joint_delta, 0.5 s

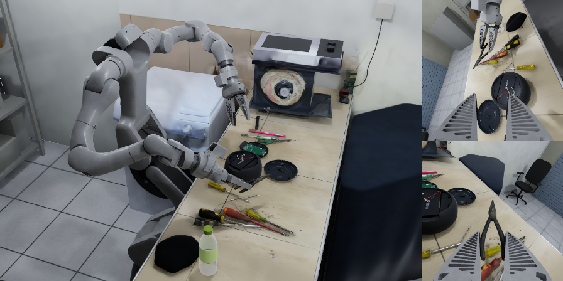R joints -91 -50 7 -127 13 -46 44, 566 -215 152, 64 47 -60, 73 -62 29, 52. L joints 76 84 3 -148 -30 36 -39, 459 77 246, 47 -58 -67, -82 0 -57, 64. Camera 893 -1461 1230, -29 77 -56, 94 35 0

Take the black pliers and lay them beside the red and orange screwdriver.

R583600524579506290430460 L511462489497538522467502
